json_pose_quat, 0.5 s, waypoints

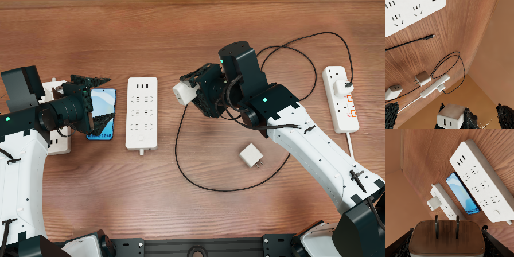R 361 25 213, 39 66 -64, -57 -38 -73, 47. L 342 210 214, 50 -63 -59, 77 1 64, 76. Camera 47 29 905, 30 -1 -95, -3 -100 0
{"right": {"position": [0.361, 0.025, 0.213], "rotation": [0.422, -0.828, 0.367, -0.047], "gripper": 0.047}, "left": {"position": [0.342, 0.210, 0.214], "rotation": [0.451, 0.703, 0.549, 0.005], "gripper": 0.076}}

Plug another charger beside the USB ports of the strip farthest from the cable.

{"right": {"position": [0.353, 0.031, 0.212], "rotation": [0.452, -0.740, 0.496, -0.044], "gripper": 0.003}, "left": {"position": [0.315, 0.112, 0.242], "rotation": [0.578, 0.670, 0.462, -0.057], "gripper": 0.080}}
